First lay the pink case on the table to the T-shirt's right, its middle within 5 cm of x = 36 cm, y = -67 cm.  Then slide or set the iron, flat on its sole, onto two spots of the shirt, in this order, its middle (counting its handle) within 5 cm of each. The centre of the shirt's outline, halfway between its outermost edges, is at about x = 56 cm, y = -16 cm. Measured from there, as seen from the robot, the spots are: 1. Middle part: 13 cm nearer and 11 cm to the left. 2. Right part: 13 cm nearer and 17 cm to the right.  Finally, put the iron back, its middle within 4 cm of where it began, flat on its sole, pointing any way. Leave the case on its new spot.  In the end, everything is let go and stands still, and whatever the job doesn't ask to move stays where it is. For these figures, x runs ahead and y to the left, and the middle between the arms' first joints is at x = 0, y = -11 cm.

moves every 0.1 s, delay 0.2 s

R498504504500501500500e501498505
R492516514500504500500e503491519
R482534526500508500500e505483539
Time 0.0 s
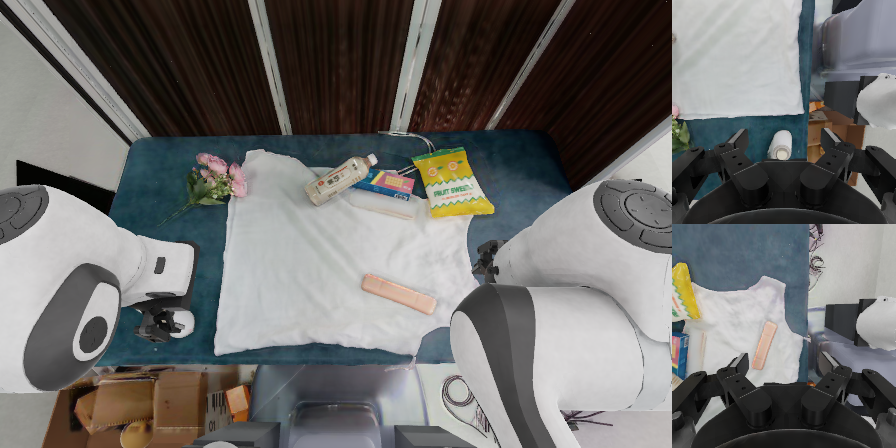C565 R554642279501600501496501400085e551560160 L427645281501600498500498400085e425560163

R470557538498513501500e506476564
R459580543497516501500e505472588
R452597541495518501500e500474606
R450604535494519501500e494480612
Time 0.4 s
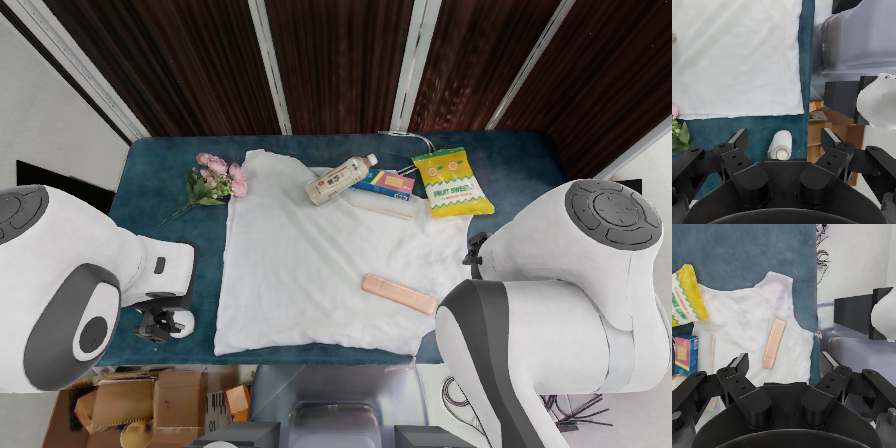C565 R550648286501600505488505401085e552557167 L427645281501600498500498400085e425560163

R453600525494518501500e488490607
R461585516495516501500e486498591
R472561509496512501500e488502565
R484534505498508501500e492503538
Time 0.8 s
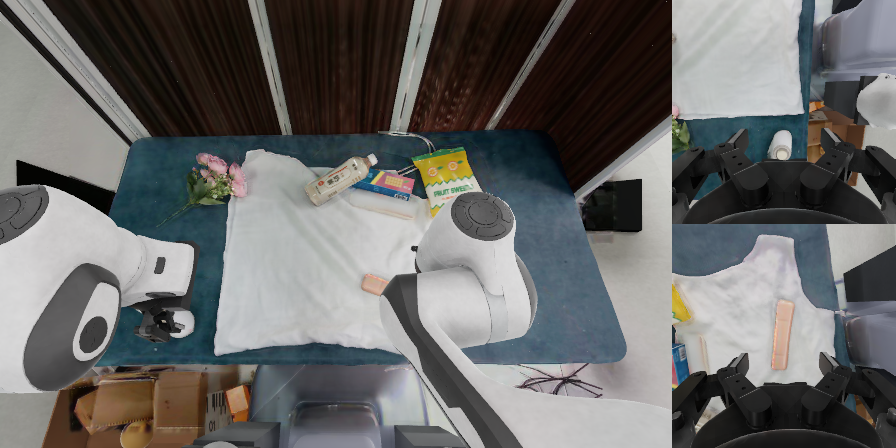C565 R537675296501600502471503404085e551551192 L427645281501600498500498400085e425560163

R492513505499505501500
R496501504500503501500
R497498503
R497499501
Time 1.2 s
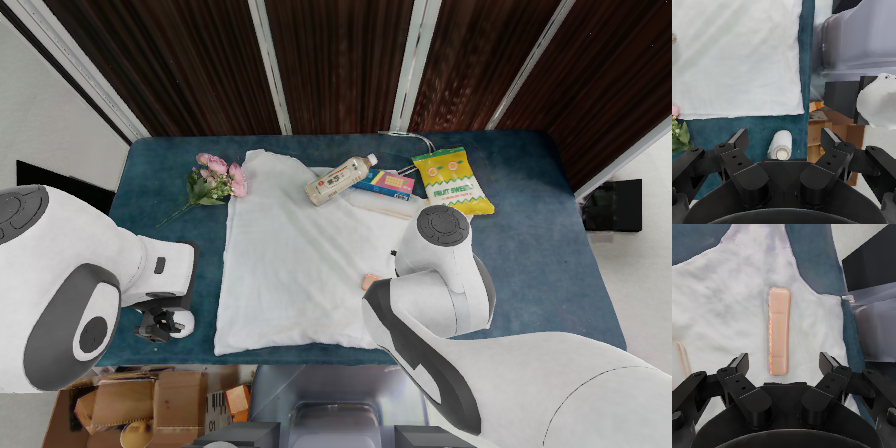C565 R532687297501600500465501406085e549552206 L427645281501600498500498400085e425560163

R497500499
R498501499
R498501499
R498501499
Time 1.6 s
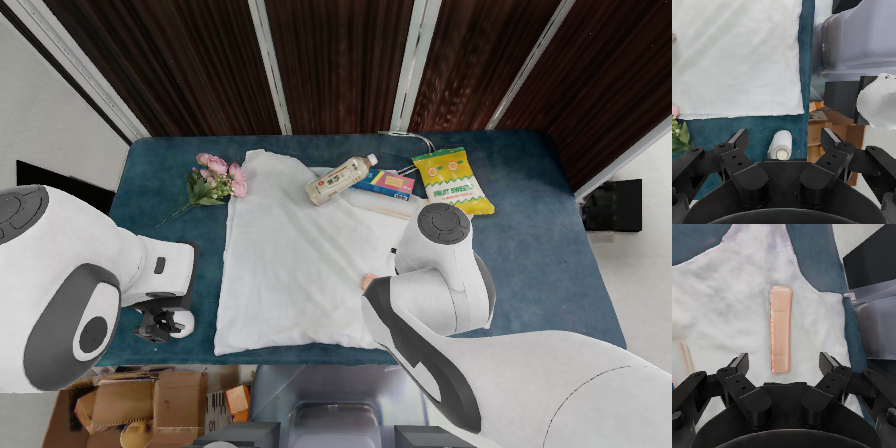C565 R532687298501600501464501407085e549552206 L427645281501600498500498400085e425560163

hold
hold
hold
hold
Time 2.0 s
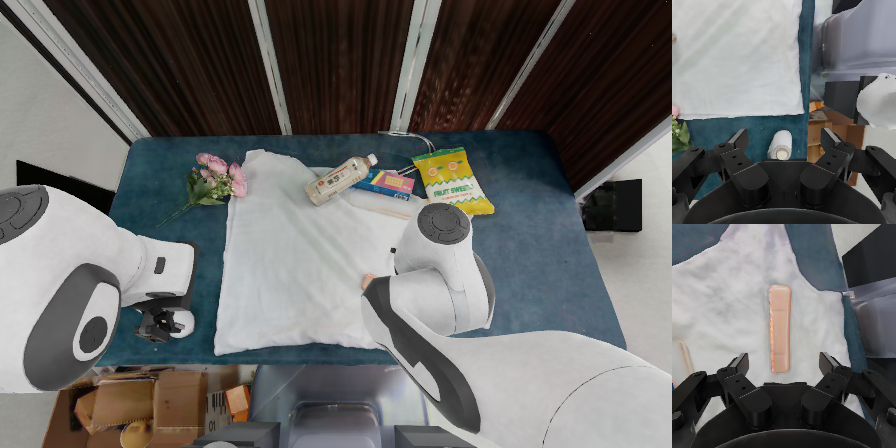C565 R531687297500600500463500407085e549552206 L427645281501600498500498400085e425560163

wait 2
R501509500
R501518501
R501531503
R501543505
R501551506
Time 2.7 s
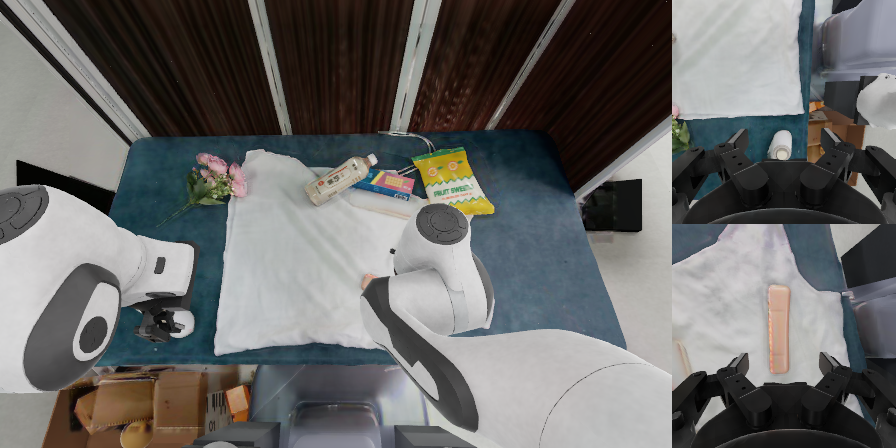C565 R531688297500600500463500407085e548552208 L427645281501600498500498400085e425560163

R501556506500499500500
R502554506
R502549506
R501538508
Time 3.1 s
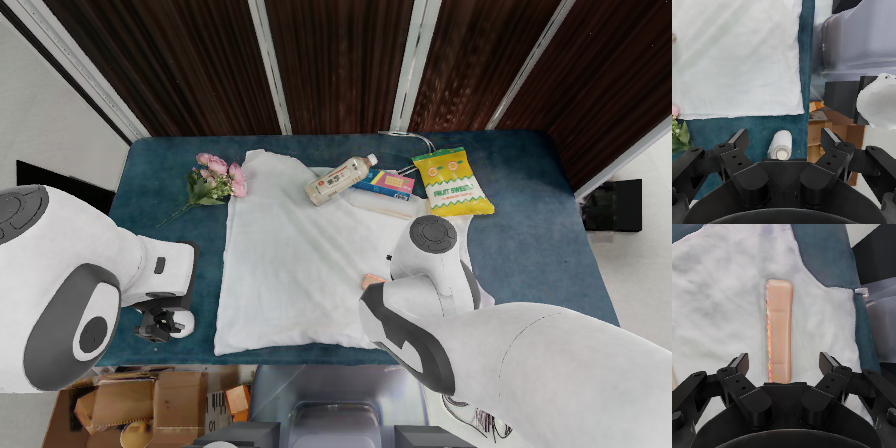C565 R531700298500600499463499407085e546555219 L427645281501600498500498400085e425560163

R501530509
R501524509
R502520508
R502516507
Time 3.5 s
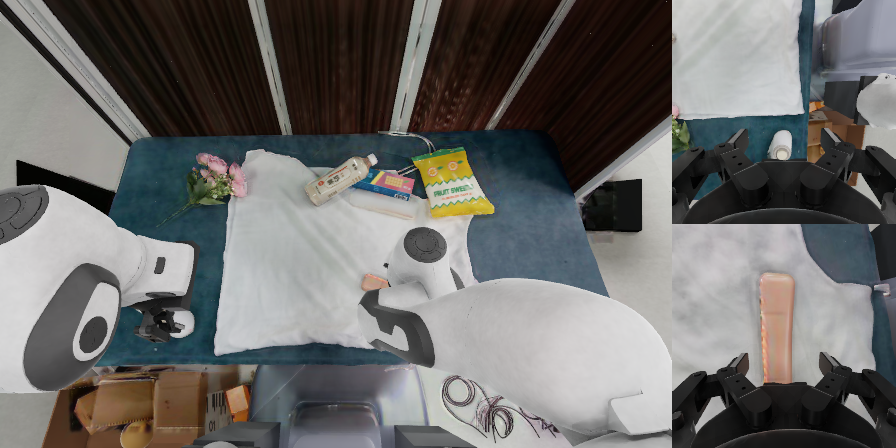C565 R531713297500600498463498407085e544559231 L427645281501600498500498400085e425560163

R502514507
R502512507
R502512507
R502511507
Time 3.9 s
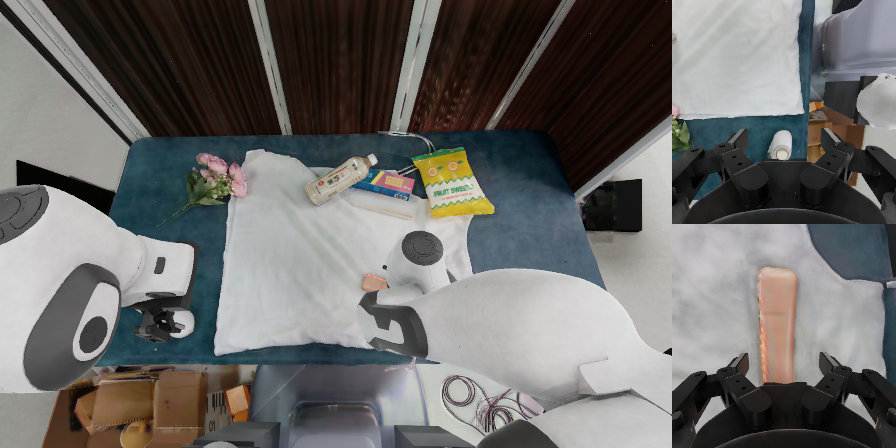C565 R531717298500600498463498407085e543561235 L427645281501600498500498400085e425560163

R502511507
R502510507
R502508506
R502506506
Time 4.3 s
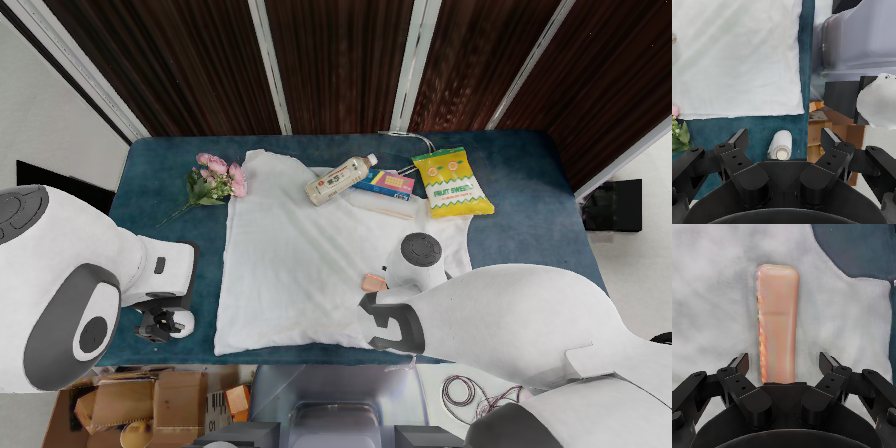C565 R531719298500600498463498407085e543563237 L427645281501600498500498400085e425560163

R502505506
R502503506
R502503506
R503503505
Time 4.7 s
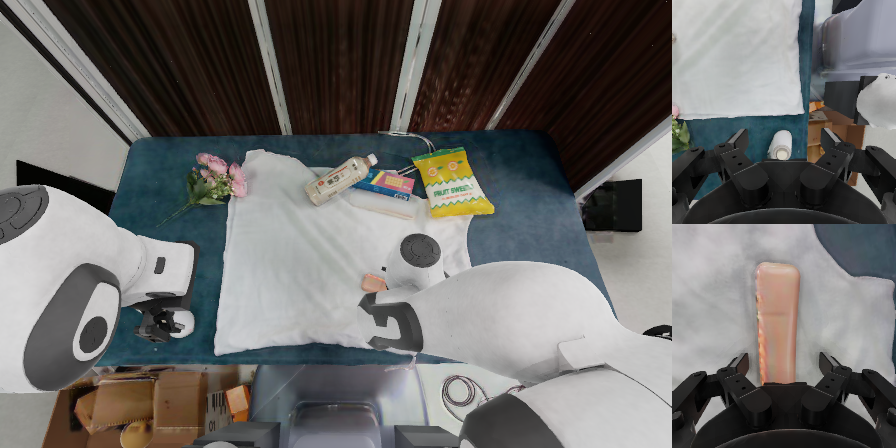C565 R531720298500600498463499407085e543563238 L427645281501600498500498400085e425560163

R503503504
R503502502
R503501502
R503500501
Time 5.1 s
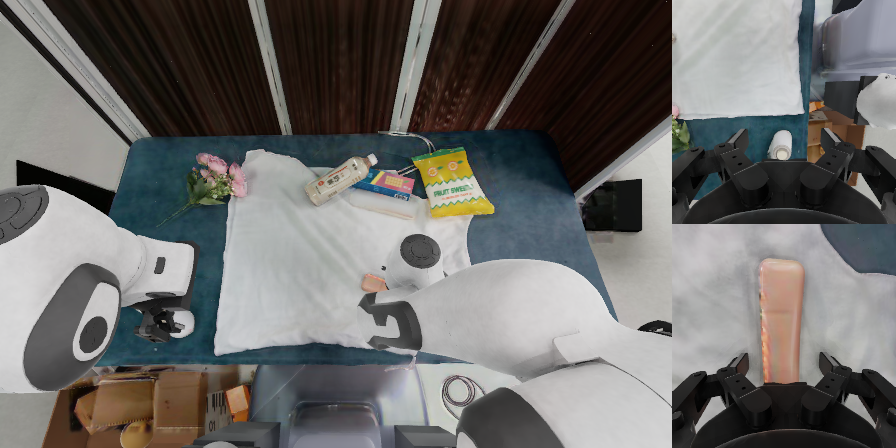C565 R531720299500600500463500407085e543564239 L427645281501600498500498400085e425560163

R502499500
hold
hold
hold
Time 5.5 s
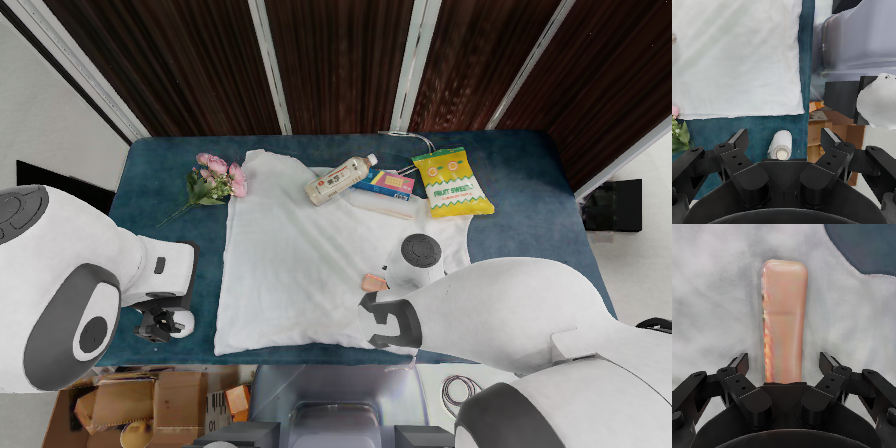C565 R531721299500600500463500407085e543564240 L427645281501600498500498400085e425560163

hold
R500494499
R500490499
R500490499
R500490499
R500490499
R500491498
R501492497
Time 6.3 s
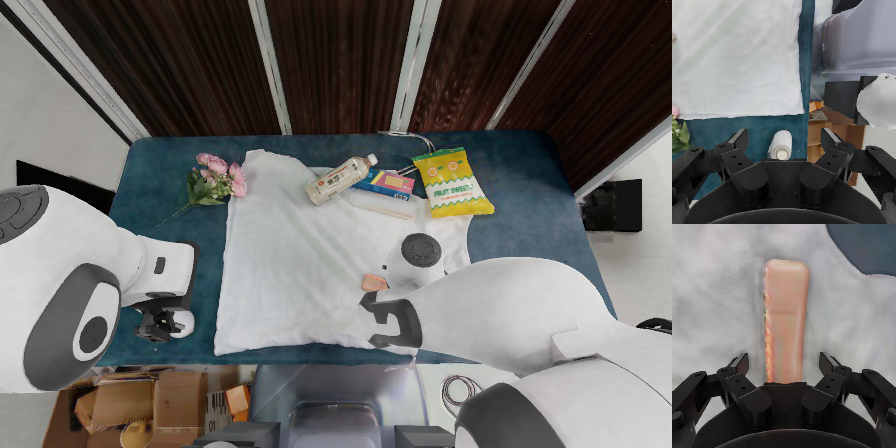C565 R531720300500600500464500407085e543564239 L427645281501600498500498400085e425560163

R501494496
R501496496
R501499496
R501501496
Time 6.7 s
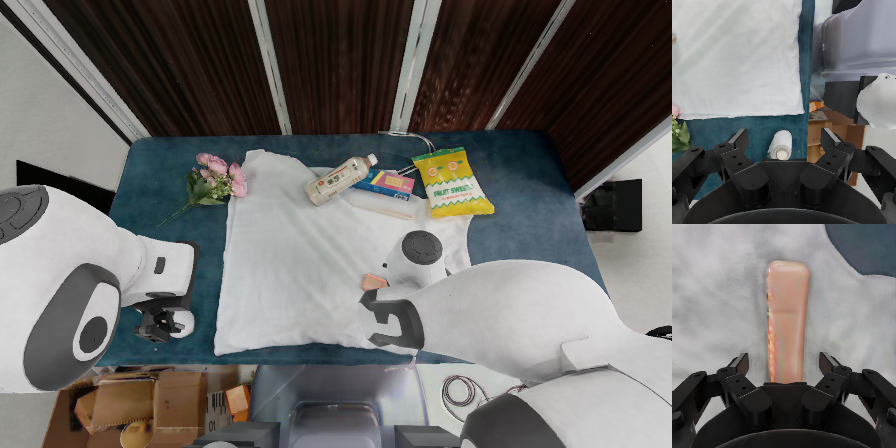C565 R531718300500600500464500407085e543563238 L427645281501600498500498400085e425560163

R500502496
R500502498
hold
hold
